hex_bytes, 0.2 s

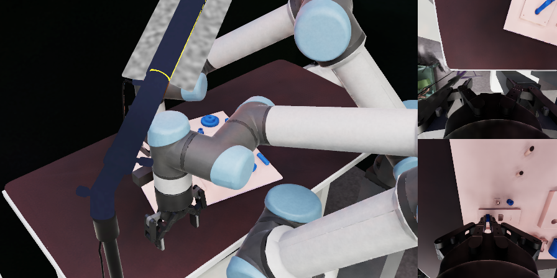R -154 886 1050, 5 99 -10, 90 0 44, 8. L -71 775 667, 1 100 0, 75 -1 66, 85. Camera 925, 0 61 79, 100 1 0

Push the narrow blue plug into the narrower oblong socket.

7EB7F980B7FF895800FF4800800800800800800005
